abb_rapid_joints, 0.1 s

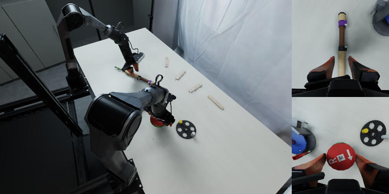R joints 28 92 -47 0 42 9, 257 -168 74, 14 5 -99, 31 -95 -1, 82. L joints 2 105 -54 -30 37 81, 333 202 46, 16 -29 -94, -89 -45 -1, 38. Camera 14 -423 688, 33 51 -79, 84 -54 1
T_ROB_R: MoveAbsJ [27.8,92.2,-47.1,0.2,42.0,9.1], vmax, fine, tool0;
T_ROB_R: g_MoveTo 81.6;
T_ROB_L: MoveAbsJ [2.5,105.0,-53.8,-30.2,37.1,81.1], vmax, fine, tool0;
T_ROB_L: g_MoveTo 38.0;

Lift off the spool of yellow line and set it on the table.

T_ROB_R: MoveAbsJ [21.7,89.5,-38.9,1.2,35.8,3.5], vmax, fine, tool0;
T_ROB_R: g_MoveTo 40.6;
T_ROB_L: g_MoveTo 39.2;
